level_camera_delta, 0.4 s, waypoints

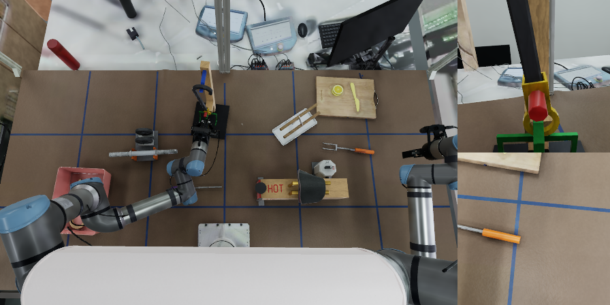R 820 1192 274, 6 99 10, 99 -7 8, 87. L -119 1320 490, 13 38 92, 99 3 -15, 11. Camera 1460, 0 97 23, 100 0 0

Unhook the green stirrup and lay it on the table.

L493498446499500499489
